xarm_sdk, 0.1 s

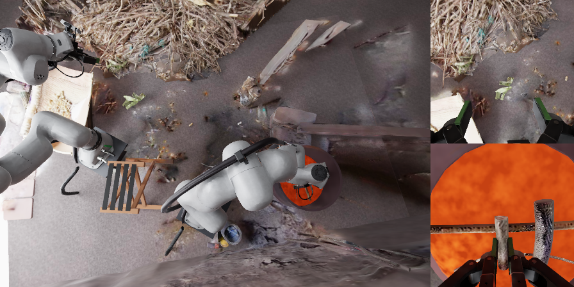R 382 -774 217, 10 -11 -99, -75 -66 0, 17. L 353 412 561, 50 0 -87, -1 -100 -1, 91. Camera 91 -384 1424, 19 10 -98, 47 -88 0
right.set_servo_cartesian([382.5, -774.5, 216.6, 179.9, -8.5, -48.4])
right.set_gripper_position(159)
left.set_servo_cartesian([353.3, 412.2, 560.8, -179.2, -29.8, -1.2])
left.set_gripper_position(850)

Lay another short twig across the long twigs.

right.set_servo_cartesian([380.5, -772.3, 217.1, 180.0, -8.4, -48.5])
right.set_gripper_position(0)
